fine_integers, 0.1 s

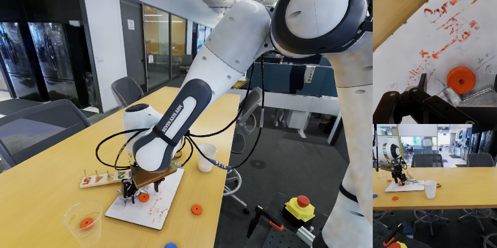R 539 177 22, 0 0 -100, 21 98 0, 87. Camera 115 451 547, 59 -68 -42, -74 -67 3
53893,17650,2244,-3277,-31237,75,8734

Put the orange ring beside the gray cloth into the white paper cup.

53897,17661,2238,-3280,-31240,82,7960
